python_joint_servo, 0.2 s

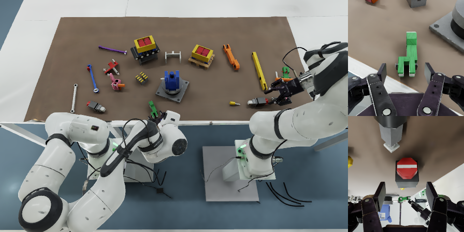R joints -15 -16 -29 -157 24 107 30, 245 -475 52, -8 72 -69, -99 -10 1, 63. L joints -16 -77 -95 -154 -35 117 -88, 148 125 39, 69 36 -63, 46 -89 0, 64. Camera -294 6 982, 42 2 -91, 1 -100 -2
right.servo_j([-0.262, -0.271, -0.498, -2.748, 0.412, 1.870, 0.523])
right.gripper.move(0.063)
left.servo_j([-0.280, -1.339, -1.656, -2.689, -0.608, 2.044, -1.528])
left.gripper.move(0.064)

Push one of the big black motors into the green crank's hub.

right.servo_j([-0.248, -0.279, -0.480, -2.795, 0.431, 1.931, 0.525])
right.gripper.move(0.064)
left.servo_j([-0.260, -1.324, -1.684, -2.709, -0.644, 2.089, -1.523])
